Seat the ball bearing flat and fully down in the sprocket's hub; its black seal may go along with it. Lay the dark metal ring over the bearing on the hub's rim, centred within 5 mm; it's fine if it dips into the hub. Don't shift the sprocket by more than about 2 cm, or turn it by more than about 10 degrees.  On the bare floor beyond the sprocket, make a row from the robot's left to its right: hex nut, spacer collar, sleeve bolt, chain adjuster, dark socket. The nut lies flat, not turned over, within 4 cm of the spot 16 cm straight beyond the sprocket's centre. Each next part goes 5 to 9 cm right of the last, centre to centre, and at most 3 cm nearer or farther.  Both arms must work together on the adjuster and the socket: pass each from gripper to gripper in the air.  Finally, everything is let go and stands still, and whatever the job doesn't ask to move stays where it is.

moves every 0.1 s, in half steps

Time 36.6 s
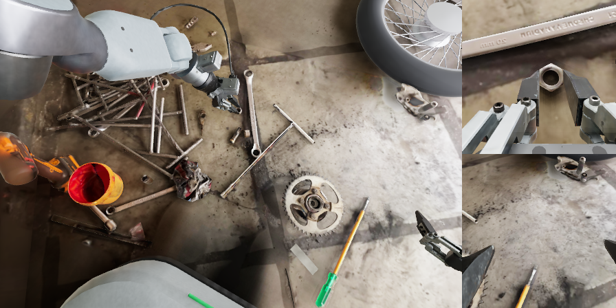C573 R608624257515561578598500481102e560557118 L507677345556582493486501401022e437546295

L500468500
L502444504
L507432497
L510438493
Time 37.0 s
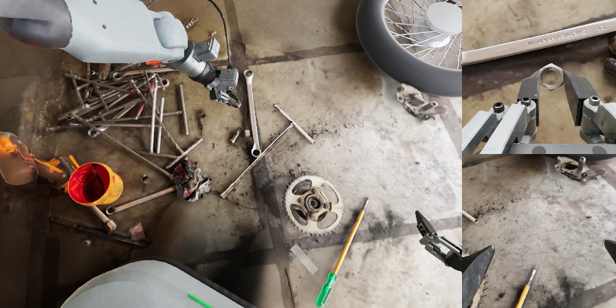C573 R608624257515561578598500481102e560557118 L505667346556583494487501401022e428538299

L511452490
L507476492
L503492497e488500497
Le493506494
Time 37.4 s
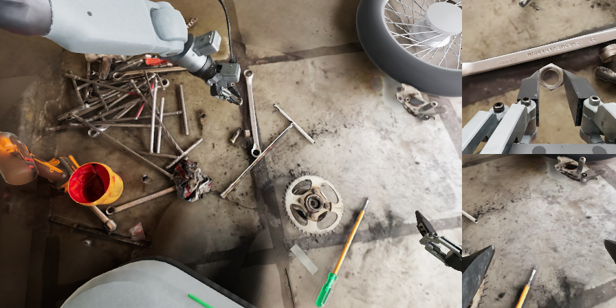C573 R608624257515561578598500481102e560557118 L507663346556582493486501401022e425535300

hold
hold
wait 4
L517500490
L536502477
